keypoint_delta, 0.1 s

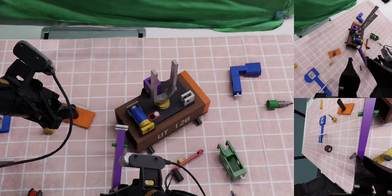R -64 801 221, -55 76 33, 83 55 13, 17. L -165 634 348, 51 79 34, 71 -16 -69, 40. Camera 861, 0 87 49, 100 0 0

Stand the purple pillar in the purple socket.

R517496498499487514468469515 L532501510519487475527494492
